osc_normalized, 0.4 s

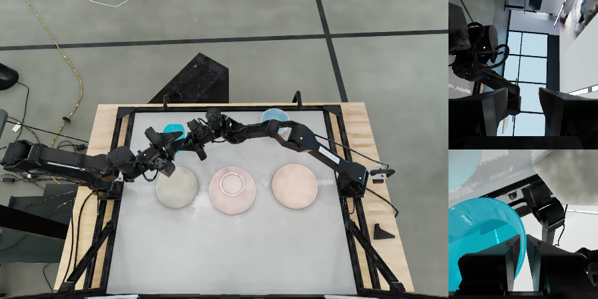R 152 195 75, -36 92 -16, -89 -28 37, 6. L 95 154 271, 60 -80 -1, 7 4 100, 37. Camera -297 5 1016, 42 1 -91, -1 -100 -2

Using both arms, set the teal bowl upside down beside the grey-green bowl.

[0.012, 0.010, -0.034, 0.001, 0.010, -0.001, 1.00, 0.000, 0.000, 0.000, 0.000, 0.000, 0.000, 0.05]
